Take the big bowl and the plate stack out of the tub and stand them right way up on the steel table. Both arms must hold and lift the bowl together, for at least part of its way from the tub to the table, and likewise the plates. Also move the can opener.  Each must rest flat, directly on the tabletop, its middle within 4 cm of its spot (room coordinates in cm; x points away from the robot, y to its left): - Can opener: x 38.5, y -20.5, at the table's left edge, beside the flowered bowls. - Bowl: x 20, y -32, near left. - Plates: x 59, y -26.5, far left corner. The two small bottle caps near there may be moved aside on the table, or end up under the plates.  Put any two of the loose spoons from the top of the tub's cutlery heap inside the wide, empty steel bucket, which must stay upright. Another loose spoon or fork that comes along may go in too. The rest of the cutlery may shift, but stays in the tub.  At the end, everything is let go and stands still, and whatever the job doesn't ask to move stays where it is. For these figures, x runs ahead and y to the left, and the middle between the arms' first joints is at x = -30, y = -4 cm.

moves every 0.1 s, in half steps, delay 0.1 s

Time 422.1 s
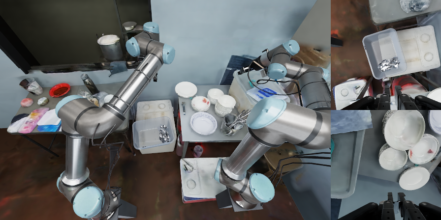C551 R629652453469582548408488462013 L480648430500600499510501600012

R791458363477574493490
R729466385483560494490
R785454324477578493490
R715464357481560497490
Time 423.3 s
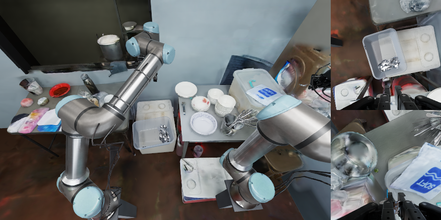C551 R707638397509594533409493542013 L480648430500600499510501600012

R596464318486552498490
R584464316486552500490
R565468339488544500490
R549474367490536500490
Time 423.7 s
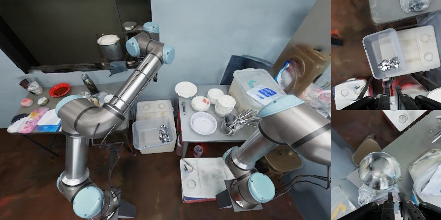C551 R720634374516596524421497562013 L480648430500600499510501600012

R532482406492524501490
R518488443496516501490
R509494468498508500490
R504496483
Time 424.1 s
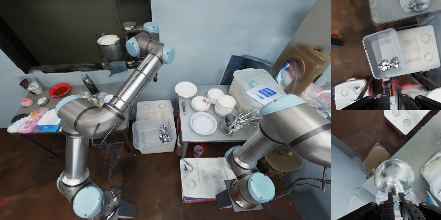C551 R725632362518597519429499571013 L480648430500600499510501600012

R501498492
R499498494
hold
hold
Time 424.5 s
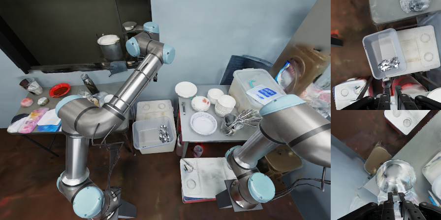C551 R725631360518597518430500572013 L480648430500600499510501600012

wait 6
R505508505
R516534512
R534572521
R549618531
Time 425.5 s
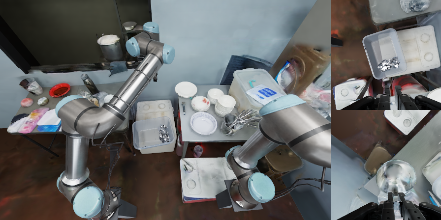C551 R726633360518597518430500572013 L480648430500600499510501600012

R559664540
R562706547
R556740550
R538694539
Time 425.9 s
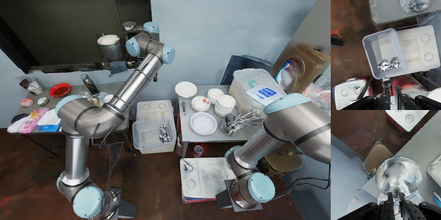C551 R732650365518597518430500572013 L480648430500600499510501600012

R526708539
R511720535
R497740533
R480748529
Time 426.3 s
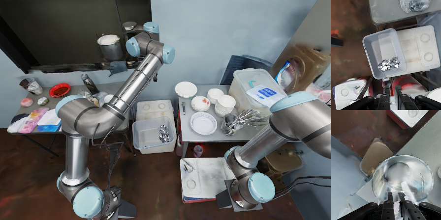C551 R736676370518597518430500572013 L480648430500600499510501600012

R467736523
R456710517
R455672511
R462626506
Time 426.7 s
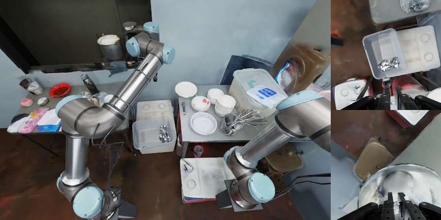C551 R733704373518597518430500572013 L480648430500600499510501600012

R474582502
R484546500
R492524501
R496512501
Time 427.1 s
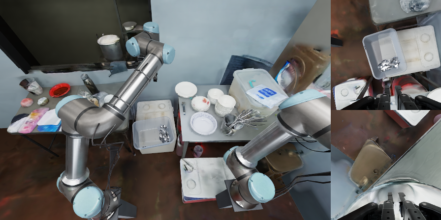C551 R730716373518597518430500572013 L480648430500600499510501600012

R498506500
R498504500
hold
R500502502500500500530
